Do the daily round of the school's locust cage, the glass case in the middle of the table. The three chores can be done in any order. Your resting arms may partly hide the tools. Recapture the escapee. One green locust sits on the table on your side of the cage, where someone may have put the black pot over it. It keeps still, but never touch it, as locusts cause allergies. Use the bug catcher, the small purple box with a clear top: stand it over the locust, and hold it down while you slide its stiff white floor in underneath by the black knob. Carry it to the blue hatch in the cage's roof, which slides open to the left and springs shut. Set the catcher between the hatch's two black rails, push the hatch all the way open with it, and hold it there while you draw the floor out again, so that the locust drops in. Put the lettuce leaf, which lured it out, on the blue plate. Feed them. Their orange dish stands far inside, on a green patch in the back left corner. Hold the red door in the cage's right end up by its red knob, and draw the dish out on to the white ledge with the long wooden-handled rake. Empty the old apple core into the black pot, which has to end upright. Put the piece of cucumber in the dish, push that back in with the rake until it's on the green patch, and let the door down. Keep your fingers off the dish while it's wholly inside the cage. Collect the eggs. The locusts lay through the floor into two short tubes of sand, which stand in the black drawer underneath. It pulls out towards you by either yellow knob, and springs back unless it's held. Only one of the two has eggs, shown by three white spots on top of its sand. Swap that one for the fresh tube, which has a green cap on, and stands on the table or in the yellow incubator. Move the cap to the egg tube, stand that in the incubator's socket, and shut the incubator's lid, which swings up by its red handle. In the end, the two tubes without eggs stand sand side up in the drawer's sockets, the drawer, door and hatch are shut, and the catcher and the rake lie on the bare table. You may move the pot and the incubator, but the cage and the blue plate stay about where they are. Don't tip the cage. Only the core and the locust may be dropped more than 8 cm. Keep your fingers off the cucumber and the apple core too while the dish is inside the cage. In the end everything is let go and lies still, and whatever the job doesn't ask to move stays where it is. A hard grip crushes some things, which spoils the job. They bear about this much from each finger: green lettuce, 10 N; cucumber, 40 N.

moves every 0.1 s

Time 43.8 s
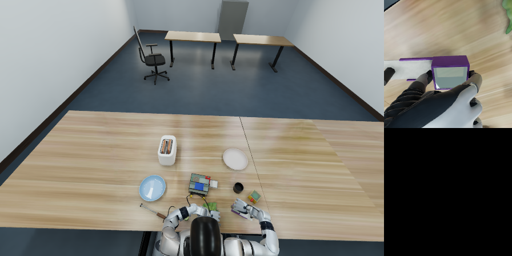C547 R588769313509598516411501545053e603717260 L547781296494600501598506480077e483745289

L499509498
L499508498
L499506498
L500504498
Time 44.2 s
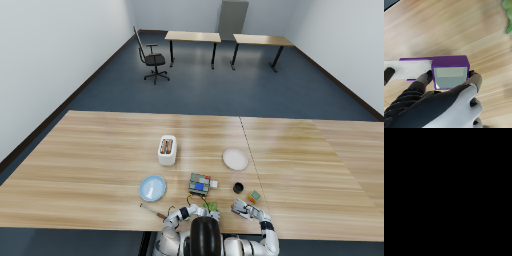C547 R588769313509598516411501545053e603717260 L547783296494600501598506480077e483745289

L500503498500500500486
L499502498500500500486
L499502498500500500493
L499502498
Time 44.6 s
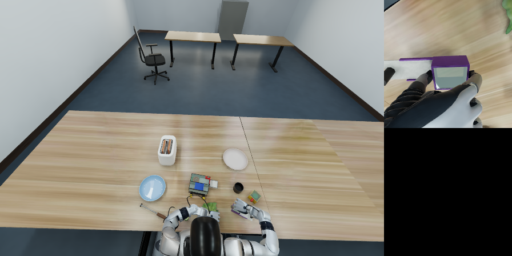C547 R588769313509598516411501545053e603717260 L547783296495600501598506481066e483745289

hold
hold
L499501499500500501495
L499501499499500501495
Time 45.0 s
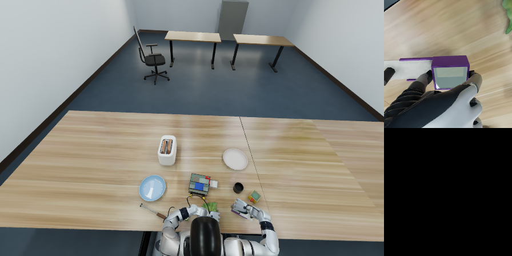C547 R588769313509598516411501545053e603717260 L547783295495600501598505480063e483745289

hold
hold
hold
hold
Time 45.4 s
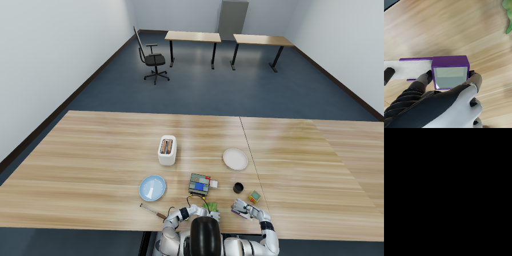C547 R588769313509598516411501545053e603717260 L547783295495600500598505481062e483745288

L499500501500500501494
L500500500500500500494
hold
hold
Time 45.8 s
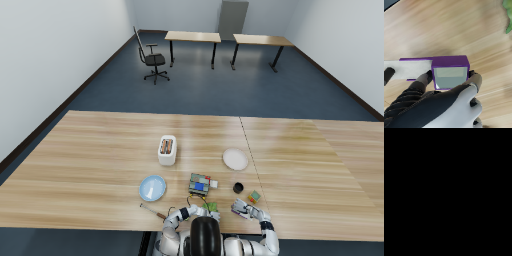C547 R588769313509598516411501545053e603717260 L548783295495600500598505480055e483745288

L499501502
hold
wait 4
L500500500501500501495
L500500500501500500495
